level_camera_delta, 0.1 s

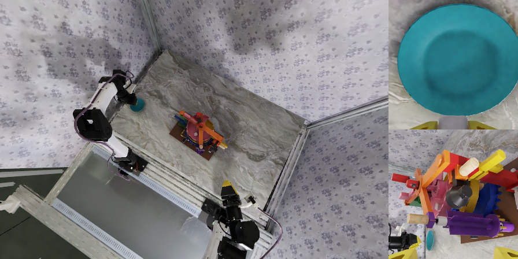R 146 669 -85, -8 35 93, 39 87 -30, 43. L -390 873 372, 1 100 0, 99 -1 -13, 15. Camera 942, 0 97 23, 100 0 0

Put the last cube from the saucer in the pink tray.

R500500500500500500501 L502500498500501500494
